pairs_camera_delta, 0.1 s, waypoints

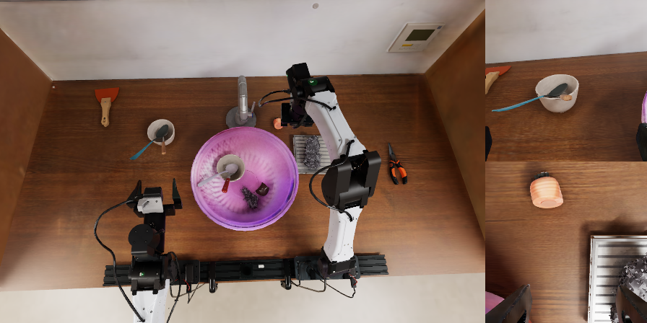R 171 -134 883, 0 18 98, 100 1 -1, 53. L -249 64 759, -9 -88 47, 99 -4 13, 94. Camera 915, 1 -36 -93

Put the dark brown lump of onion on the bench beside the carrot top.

R: position x=-14 y=+36 z=-49 rotation rx=+1.4 ry=+5.4 rz=+7.2 grip=+1 | L: position x=+0 y=+0 z=+0
